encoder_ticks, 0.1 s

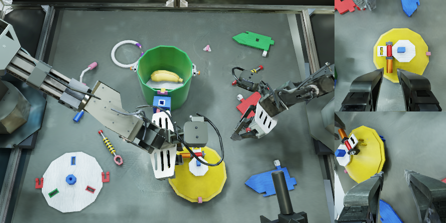R joints 7 -18 63 47 5 -2, -60 -159 78, -17 63 -76, 76 -41 -50, 32. L joints -19 18 11 19 36 -37, -126 -17 85, 5 -47 -88, -100 -8 -1, 25. Camera -374 3 836, 44 2 -90, 3 -100 -1
2125,1846,2767,2582,2110,2026,32,1828,2257,2169,2268,2463,1622,25

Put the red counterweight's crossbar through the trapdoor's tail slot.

2048,1842,2732,2488,2229,2153,32,1828,2257,2169,2268,2463,1622,26
